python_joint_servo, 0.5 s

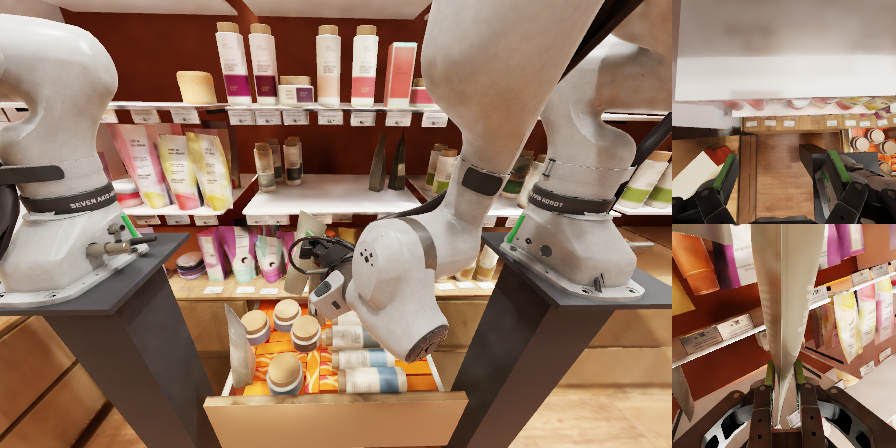R joints 128 50 -14 -125 -86 105 11, 60 32 563, 89 45 -8, -42 87 26, 23. L joints 27 -86 32 -157 15 97 39, 137 683 956, 49 -1 -87, 1 -100 2, 91. Camera -427 -3 851, 89 -3 -46, -2 -100 1
right.servo_j([2.239, 0.874, -0.236, -2.184, -1.499, 1.825, 0.186])
right.gripper.move(0.023)
left.servo_j([0.466, -1.506, 0.564, -2.740, 0.265, 1.693, 0.673])
left.gripper.move(0.091)

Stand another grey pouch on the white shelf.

right.servo_j([2.229, 0.524, -0.255, -2.352, -1.216, 1.683, 0.177])
right.gripper.move(0.000)
